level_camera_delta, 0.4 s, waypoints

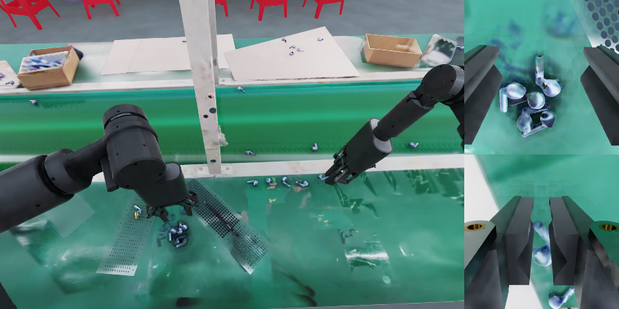R 281 573 329, -19 98 4, -21 0 -98, 9. L -147 571 220, 0 100 1, 97 -1 24, 48. Base. Camera 613, -1 81 58, 100 1 0

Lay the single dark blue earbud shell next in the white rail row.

R500500500501501500491 L496504499500501501472 B500500500
